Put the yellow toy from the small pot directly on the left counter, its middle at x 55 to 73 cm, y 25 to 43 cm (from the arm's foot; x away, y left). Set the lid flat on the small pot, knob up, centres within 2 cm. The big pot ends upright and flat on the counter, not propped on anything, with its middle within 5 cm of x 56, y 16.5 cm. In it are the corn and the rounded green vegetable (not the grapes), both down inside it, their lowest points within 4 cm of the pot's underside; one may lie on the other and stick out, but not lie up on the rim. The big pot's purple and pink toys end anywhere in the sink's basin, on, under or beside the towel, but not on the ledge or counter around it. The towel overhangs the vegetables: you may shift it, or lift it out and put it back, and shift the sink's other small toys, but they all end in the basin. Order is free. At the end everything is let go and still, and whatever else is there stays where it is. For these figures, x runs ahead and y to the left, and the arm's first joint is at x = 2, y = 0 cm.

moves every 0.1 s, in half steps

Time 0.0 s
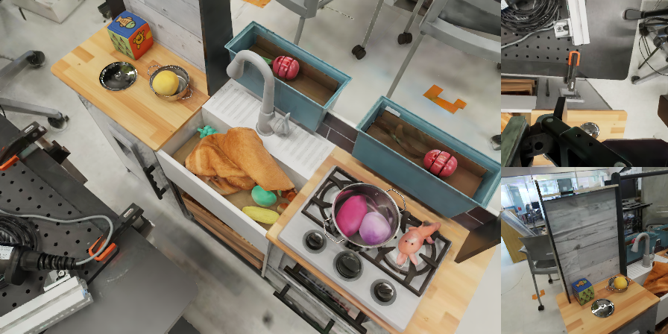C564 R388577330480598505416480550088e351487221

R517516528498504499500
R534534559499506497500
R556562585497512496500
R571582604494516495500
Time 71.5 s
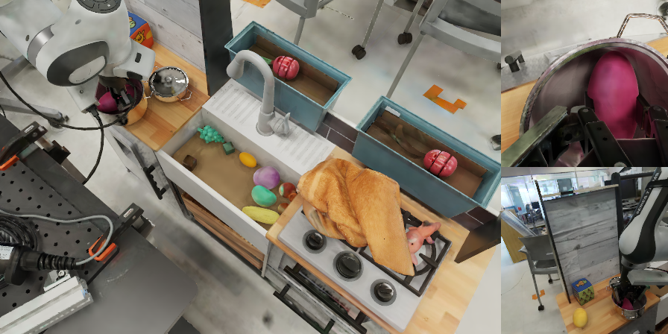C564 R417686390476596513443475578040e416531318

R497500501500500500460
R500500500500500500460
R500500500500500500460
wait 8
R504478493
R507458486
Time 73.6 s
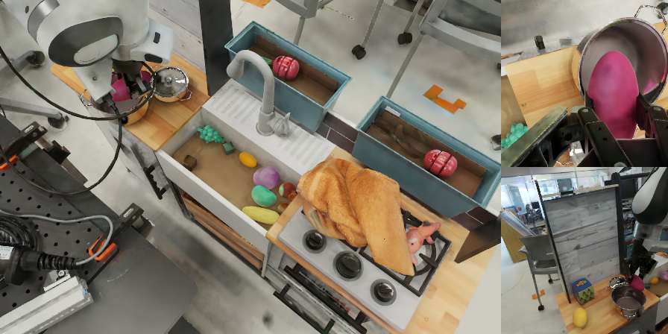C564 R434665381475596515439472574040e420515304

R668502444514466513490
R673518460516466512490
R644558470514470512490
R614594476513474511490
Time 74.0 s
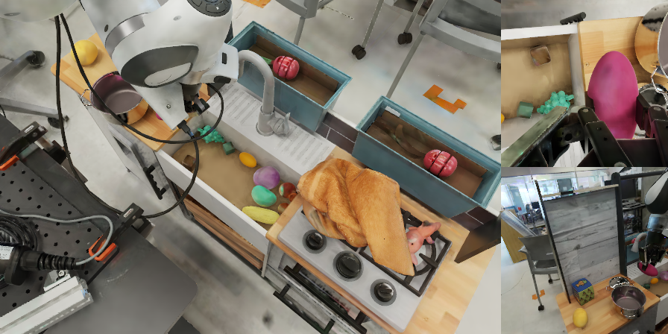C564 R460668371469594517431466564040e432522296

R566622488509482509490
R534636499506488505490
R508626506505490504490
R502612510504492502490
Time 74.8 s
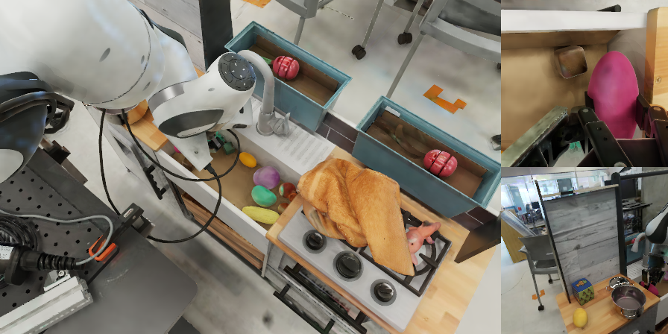C564 R462698369464592518430461560040e440548298

R509542495502494496490
R505536489502494496490
R507524490502494496490
R507512495502494496490
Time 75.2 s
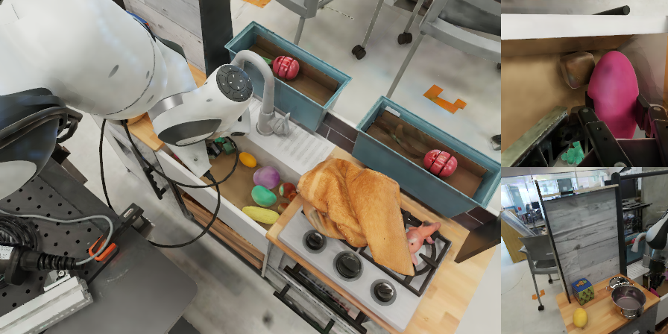C564 R461703368464592518430461560040e440551298

R510504498502494496517
R512500499502494496517
R512500499502494496517
R510500498501494498511
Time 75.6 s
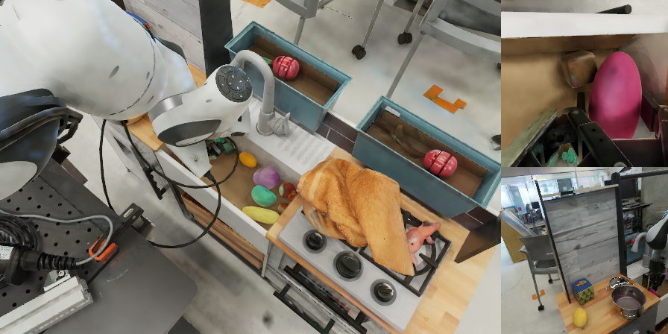C564 R461703368465592518429461559055e440552298

R510500498
R505500498
hold
hold
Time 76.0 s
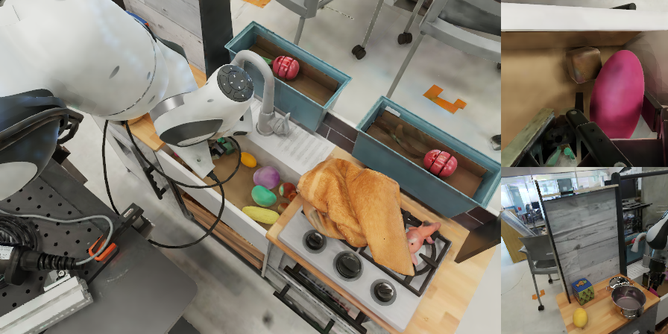C564 R462703368466592518428462558057e440552298

hold
hold
hold
hold
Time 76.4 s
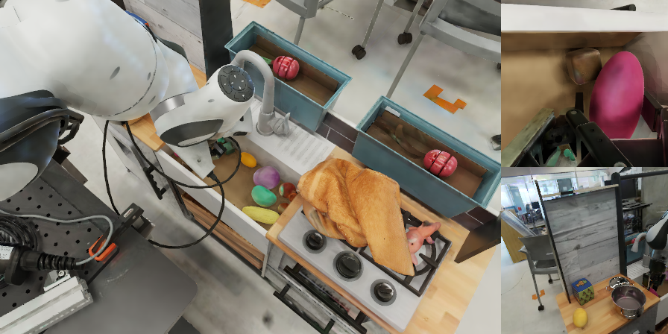C564 R462703368465592518428462558057e440552298

hold
hold
hold
R506478492
R512456484
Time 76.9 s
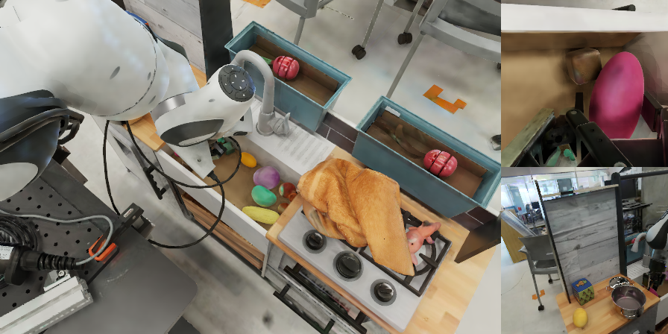C564 R462703368465592517428461558057e440552298

R519424469500498496500
R525398454497498492500
R543384425487492476500
R559382402479488461500
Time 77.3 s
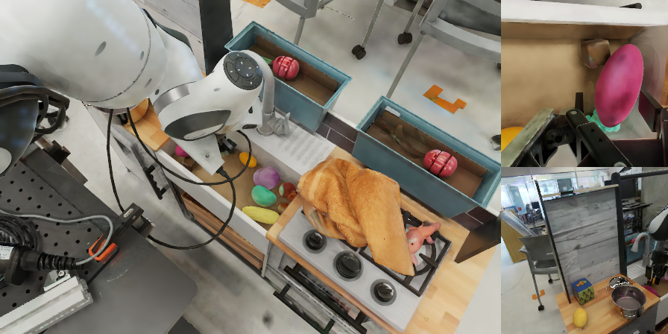C564 R470693363471595515424468556057e439543297

R581408386475486447510
R593434383473486442510
R603462399476488448515
R613482415482492455507
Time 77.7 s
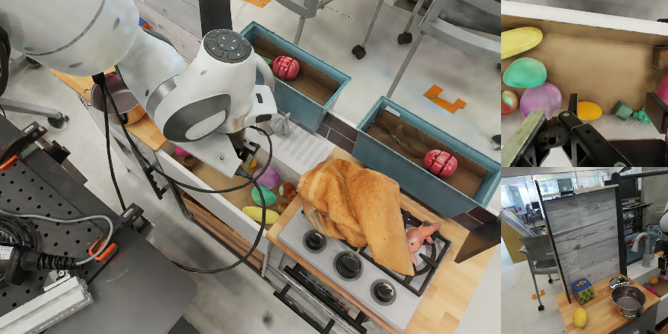C564 R488685348497600500414498551070e433531301

R603496430487496467506
R593504437492498476500
R576514450497500483500
R563520462499500488500
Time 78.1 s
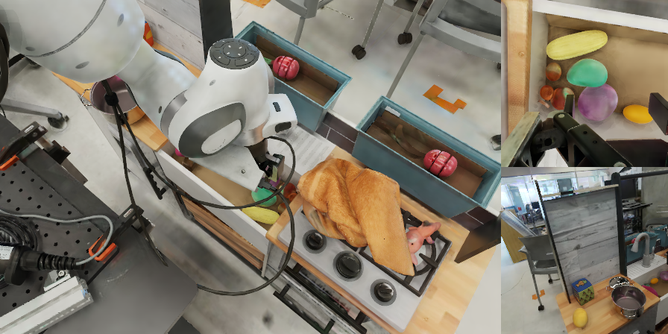C564 R502685338509599494413511548074e433532303

R542522474502500492500
R527520482
R514514489
R509510495
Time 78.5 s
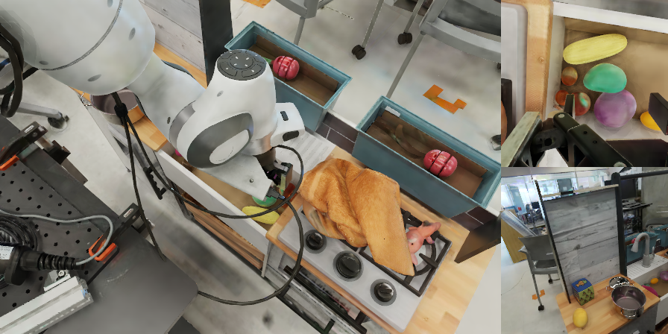C564 R505687335511599492414513548074e434535303

R505506498
R504504500
R504504500
R504504500
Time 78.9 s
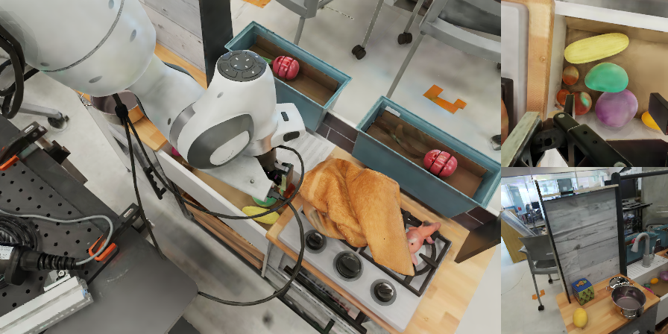C564 R506687335512599493414514548074e434535302

R502504501
R497504501
R496502503
R494500504
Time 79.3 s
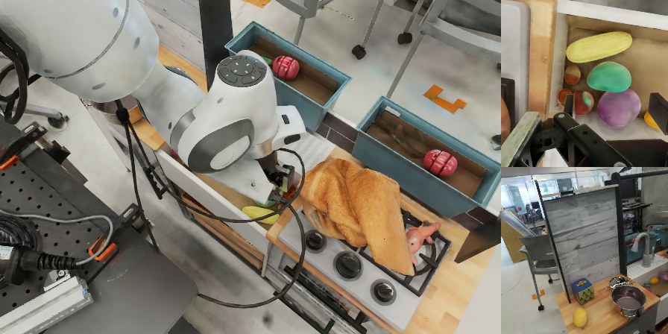C564 R507688335512599494414513548074e435536302

R495498502
R496498500
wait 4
R510520507
R522540515
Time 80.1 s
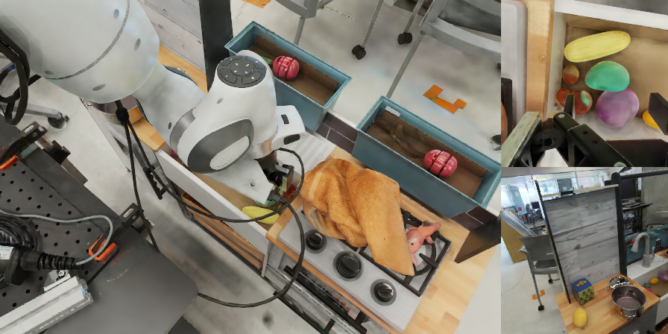C564 R506688335512599495414513548074e435537302

R522568518501500498500
R521586517
R518578513499500497500
R517574511
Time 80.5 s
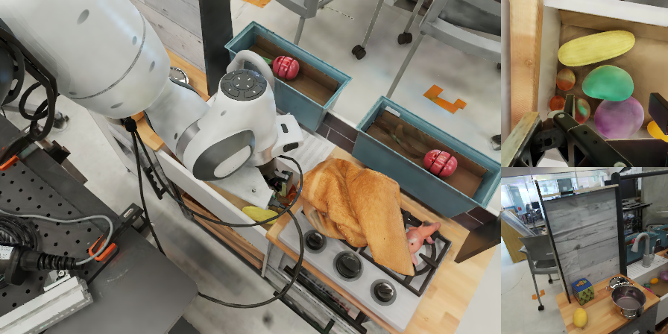C564 R507697336512599495413513548074e436544302

R517562511
R520552510
R518546509
R519540507
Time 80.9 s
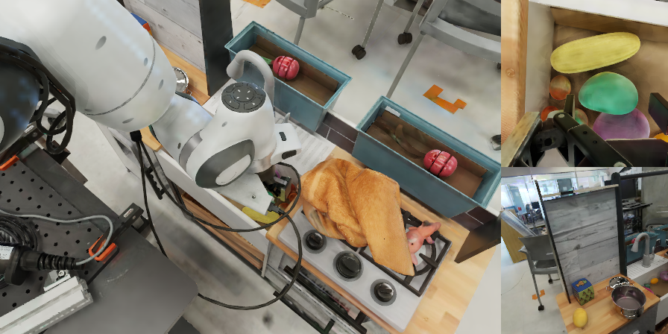C564 R507704336512599495413513547074e437551303

R517534506
R515532505
R512526503
R508524502
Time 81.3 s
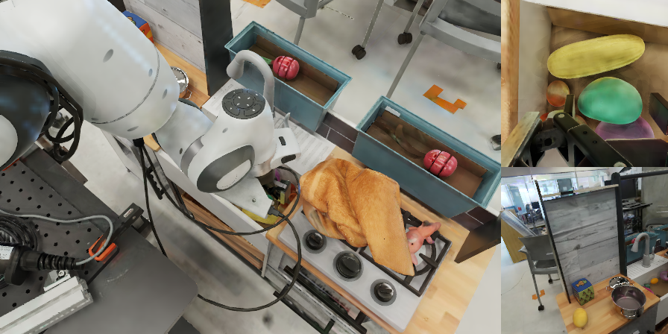C564 R507707335512599495413513547073e437554303

R504522500
R504518500
R506514501
R508510502
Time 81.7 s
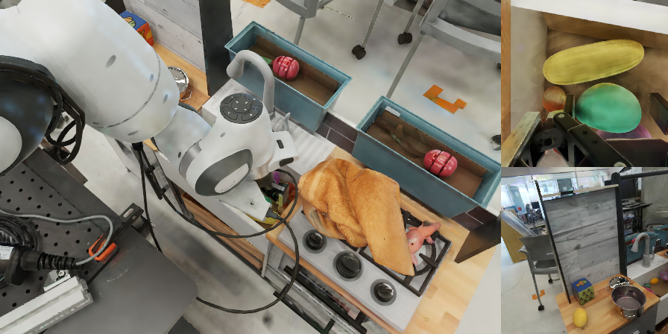C564 R506709335512599495413513547073e437555303

R510508503
R510506503
R510506503500502496460
R508506502499502497460
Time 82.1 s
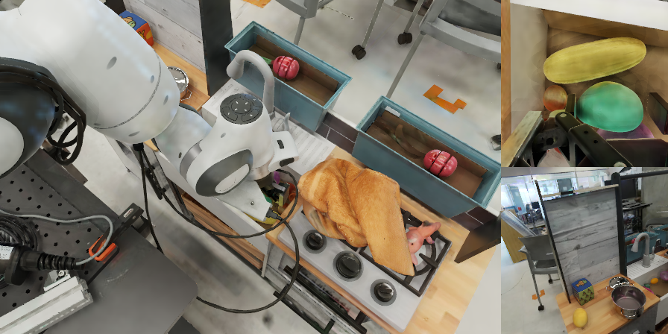C564 R507710335513599495413514548067e437556303

R506504501499502497460
R504502502499500497460
R500502500498500499460
R499502502500500500460
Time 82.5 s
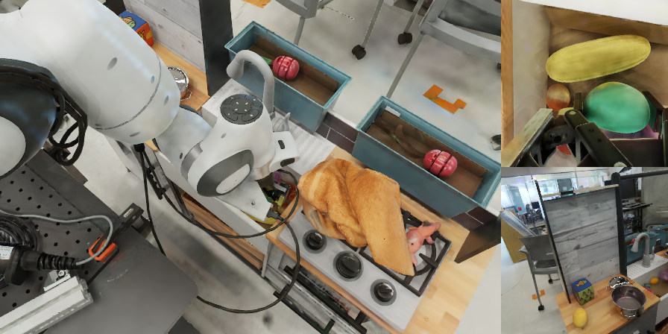C564 R508710335514599495413514548059e437557303

R497502501500500500460
hold
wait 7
R489474499
R481446497
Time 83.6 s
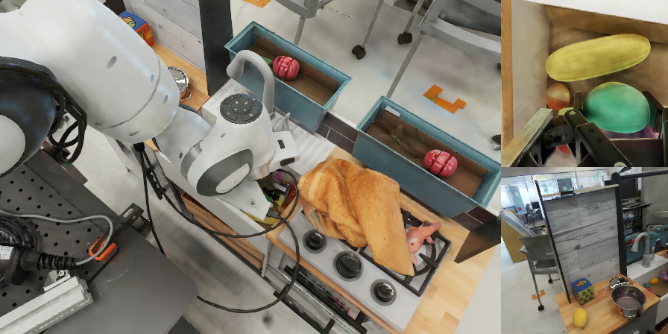C564 R508710335514599495414515548059e437555303

R465400490
R450356480
R427324491
R403310502499504506490
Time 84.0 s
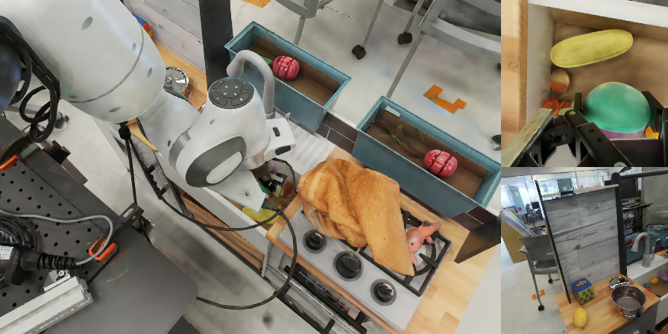C564 R505697337516599497413516548059e434544305

R370330530501506507490
R345356549502508510490
R333380563502508510490
R335396568502508510490
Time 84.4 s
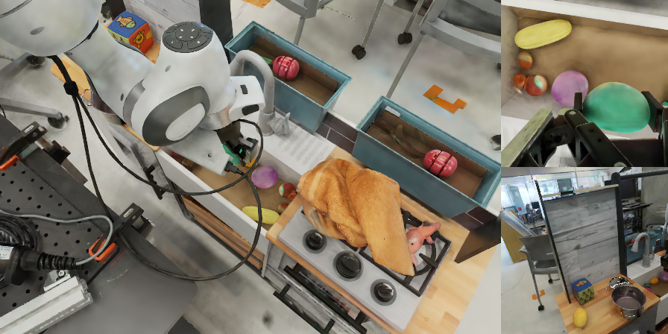C564 R487679349514599499414512550059e424525309

R340402568502508510490
R343406566502508510490
R344410564500508509490
R344414564500510509490
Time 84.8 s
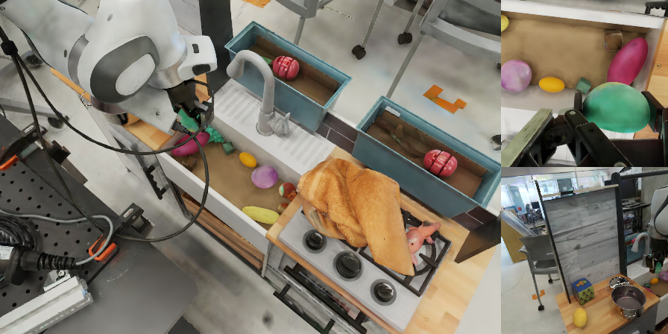C564 R465670365511599502416508553059e411516313

R343424566500510509490
R345434566502510510490
R349448571500508509490
R354458575500508509490
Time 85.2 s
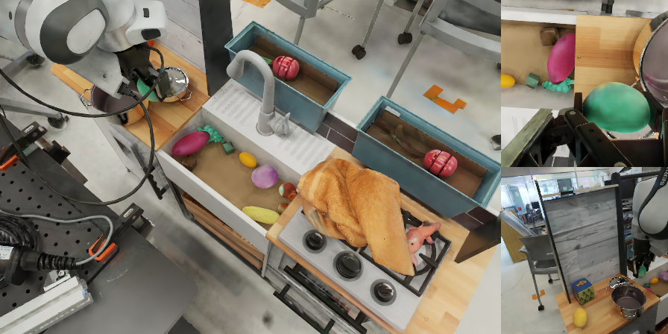C564 R443664380508600504418504557059e399511317

R373480578501508507490
R392496583501506507490
R432526562499506506490
R463556540497504505490
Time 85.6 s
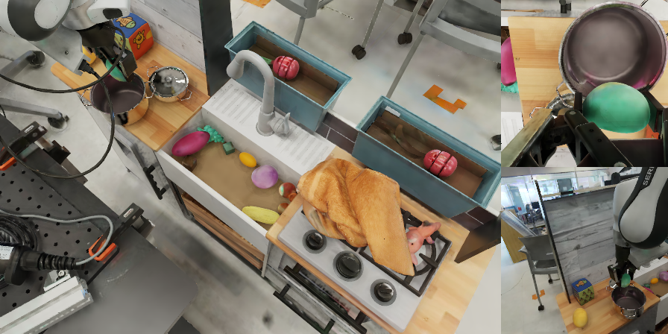C564 R426665392506600506419501559059e392513321

R488576514496504505490
R499584502
R502572501
R501558503
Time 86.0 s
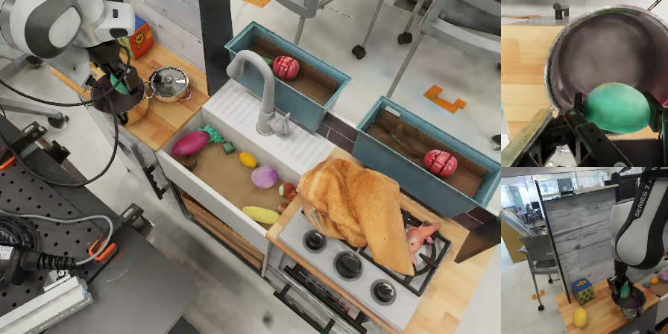C564 R425678392506600504420502559059e393522326

R500546504
R498538504
R495528497
R491524491
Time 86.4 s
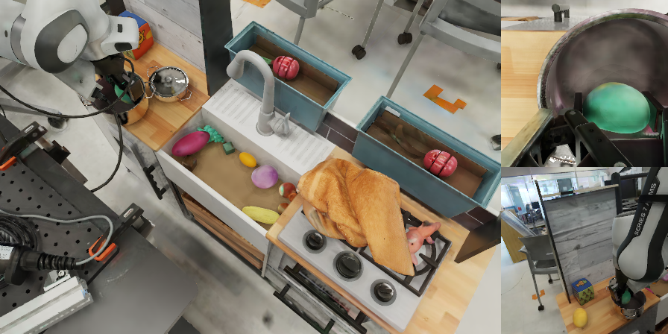C564 R425684391506600504420503559059e393528329

R492510494
R495500497
R496492503503500504514
R495490502503500504508
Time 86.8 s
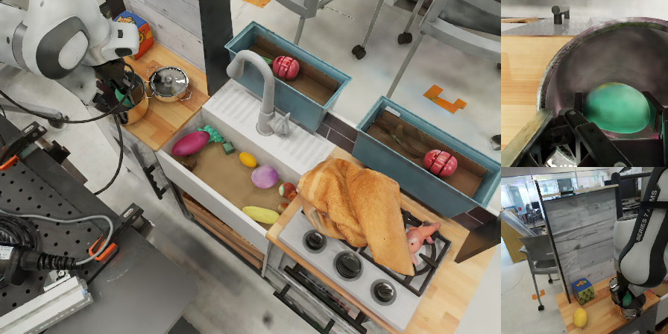C564 R425687390506600504420503559059e393529329

R495490502503500504508
R494490499
R496490498
R499490497
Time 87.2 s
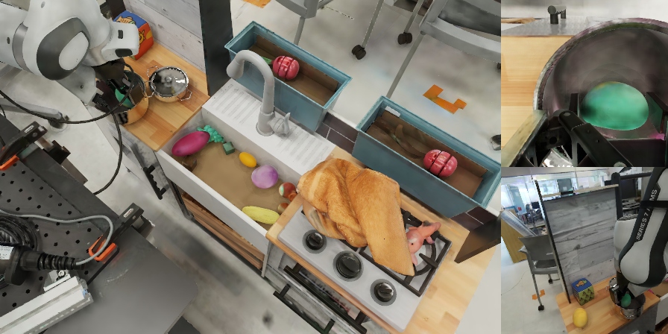C564 R424687391505600505420501560066e395529329

R499490497
R499490497
R497490496
R498492495
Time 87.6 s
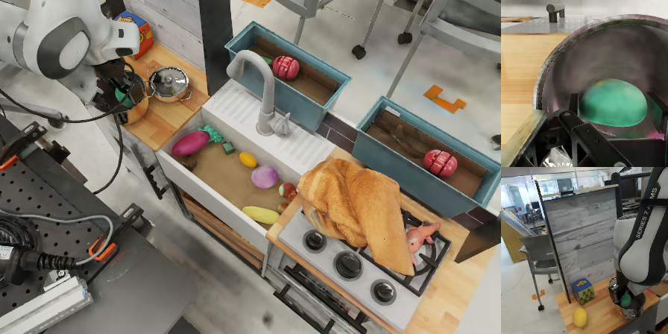C564 R424686391505600506420500560066e395529328

R499494493
R498496490
R499498493
R500498496
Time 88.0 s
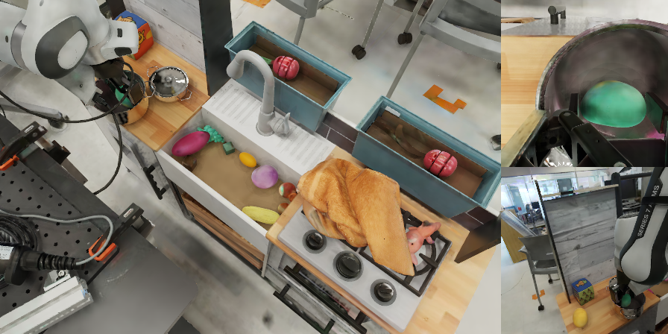C564 R424686391505600505420501559066e395528328

hold
hold
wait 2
R498474495
R495448488
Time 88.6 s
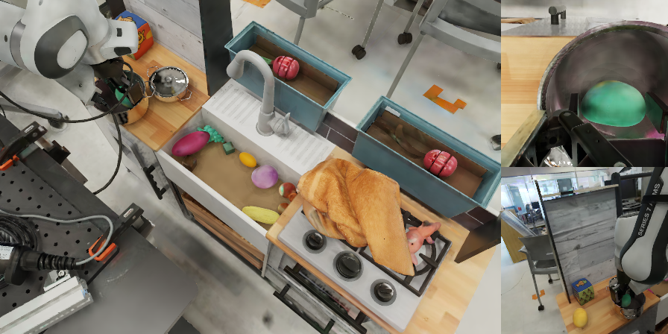C564 R424684390505600506420501559066e395526327

R499408470
R504378455
R545388431492516498500
R584408410487530496500
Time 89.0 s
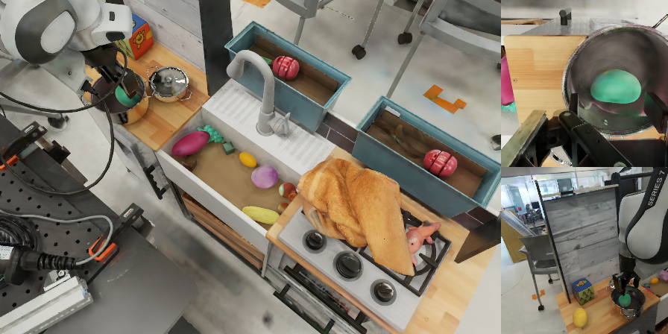C564 R427670386506600505421502561066e394516322

R623448404481546493491
R640482410480558490491
R649508424480564490493
R653522437481566489500
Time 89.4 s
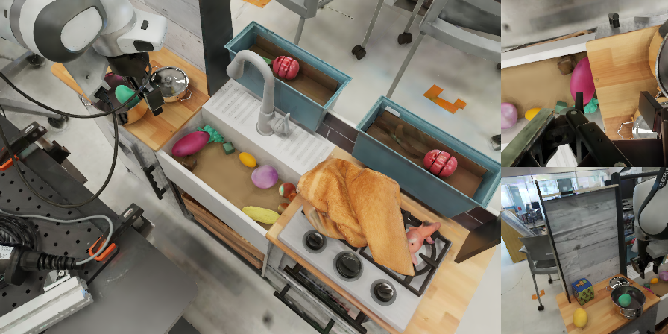C564 R448665369509599492440512579057e396511318

R652536441481566489494
R651546438479566488494
R647556432479566488493
R646562429480566486500
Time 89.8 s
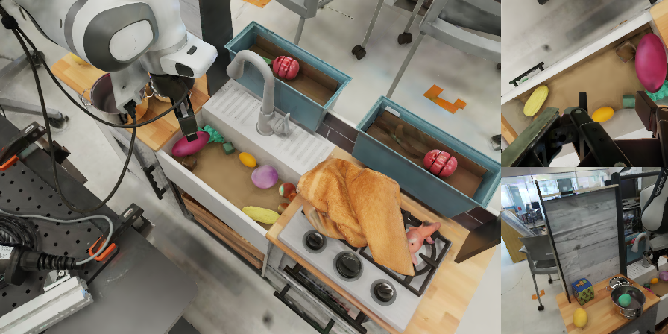C564 R470668354509597478469524592051e402518320

R647564427480564486493
R645566426480564486493
R638566432480560486494
R632566440483556485500
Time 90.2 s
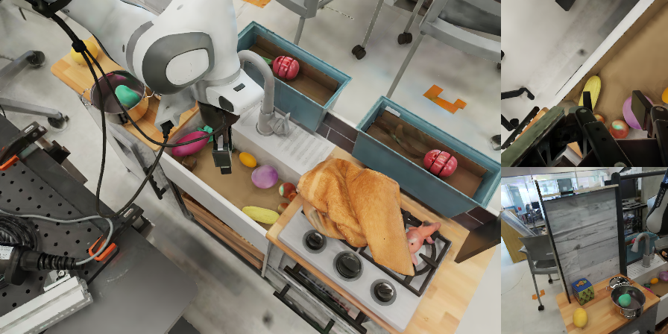C564 R487674339506594466497534594043e409528322

R616566454486544487500
R602568465490534488500
R579566479493524492500
R564562487495516493500
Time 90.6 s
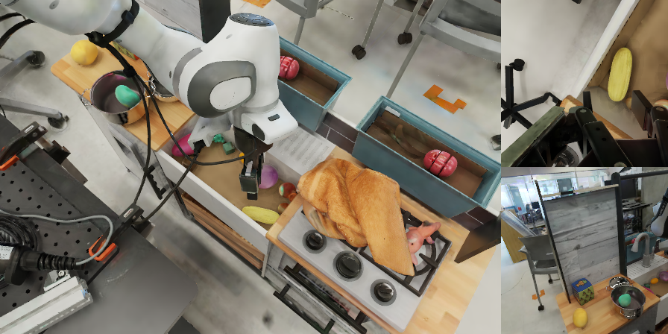C564 R503681327502591459517540590043e418541320

R541552498498510495500
R525544503498506495500
R514532513
R510522520
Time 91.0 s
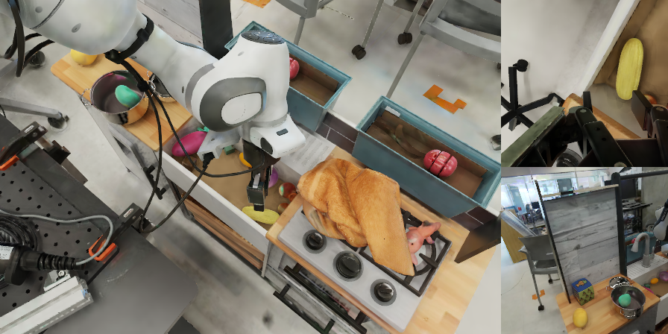C564 R505686323501591458520541589043e421547319

R510516525
R512514526
R510514525
R510514525
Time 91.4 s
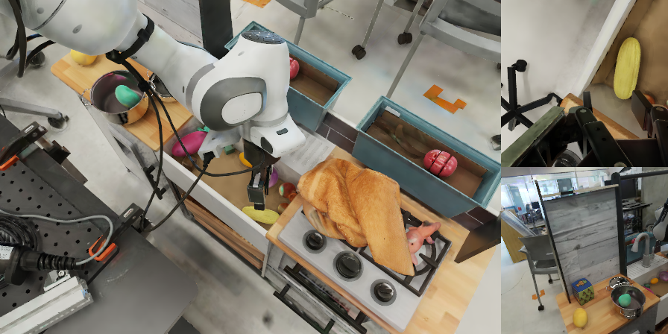C564 R506686324502591458520541589043e421547319

R508512520
R506508514
R503504508
hold
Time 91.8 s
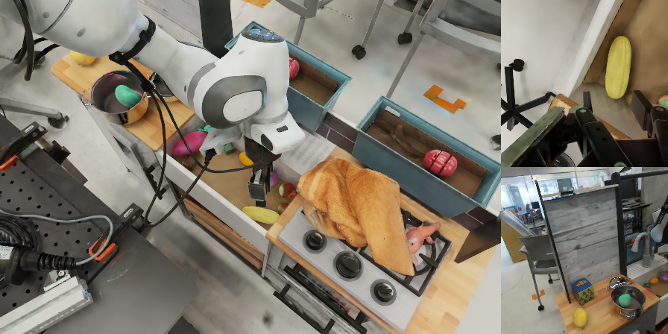C564 R507688327503591458521540589043e421550320

hold
R501496498
R499496497
hold
